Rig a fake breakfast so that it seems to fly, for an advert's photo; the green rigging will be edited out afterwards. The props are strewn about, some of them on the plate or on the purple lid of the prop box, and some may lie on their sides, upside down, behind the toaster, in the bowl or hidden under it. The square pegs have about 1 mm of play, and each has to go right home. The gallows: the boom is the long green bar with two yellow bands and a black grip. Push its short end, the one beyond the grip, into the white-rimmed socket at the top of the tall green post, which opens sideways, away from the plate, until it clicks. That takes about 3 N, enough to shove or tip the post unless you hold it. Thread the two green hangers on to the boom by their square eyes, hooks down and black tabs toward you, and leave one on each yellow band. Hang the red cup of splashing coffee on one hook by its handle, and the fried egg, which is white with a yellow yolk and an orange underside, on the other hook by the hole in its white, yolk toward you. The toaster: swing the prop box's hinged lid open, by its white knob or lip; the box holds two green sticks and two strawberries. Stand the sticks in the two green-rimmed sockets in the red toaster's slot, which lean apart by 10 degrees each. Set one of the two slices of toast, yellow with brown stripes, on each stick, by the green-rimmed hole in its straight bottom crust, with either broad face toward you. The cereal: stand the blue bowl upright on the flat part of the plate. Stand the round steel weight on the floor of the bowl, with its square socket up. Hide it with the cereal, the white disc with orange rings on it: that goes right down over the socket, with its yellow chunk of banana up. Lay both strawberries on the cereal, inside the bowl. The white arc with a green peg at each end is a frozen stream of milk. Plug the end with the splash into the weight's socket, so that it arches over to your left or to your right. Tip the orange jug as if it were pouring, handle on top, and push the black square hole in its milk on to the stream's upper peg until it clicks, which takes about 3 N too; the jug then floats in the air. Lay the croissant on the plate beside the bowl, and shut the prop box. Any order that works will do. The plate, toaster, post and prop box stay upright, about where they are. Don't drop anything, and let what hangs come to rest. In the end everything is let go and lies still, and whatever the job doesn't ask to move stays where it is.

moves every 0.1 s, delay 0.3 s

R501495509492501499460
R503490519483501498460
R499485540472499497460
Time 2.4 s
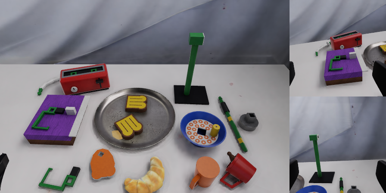C543 R571562297494492600599510506100 L425574295503512599599516495100

R496484557465498497469
R494496571464497496483
R494508577464496495495
R495526577466497496500
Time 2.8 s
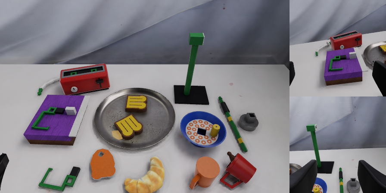C543 R570559305494515599599509505046 L425574295503512599599516495100

R496536574468498496500
R497548567471499496500
R497555562472499495500
R498560555474498495500
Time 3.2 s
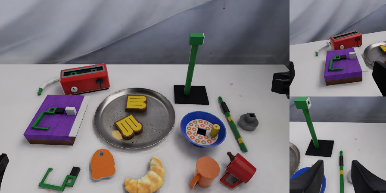C543 R568562331492554584600507505035 L425574295503512599599516495100

R498565550475498495500
R499570543477499495500
R499574537478499495500
R500565527481499496500
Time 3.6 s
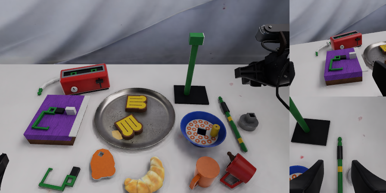C543 R567584354494581559600504505035 L425574295503512599599516495100

R501554519485499496500
R501531510491500497500
R501512504496500498500
R500501502
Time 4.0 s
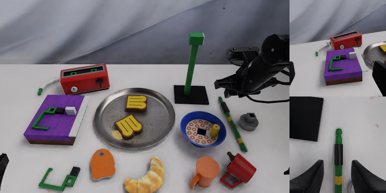C543 R566606363497592540600501505035 L425574295503512599599516495100

R500498502
hold
hold
hold
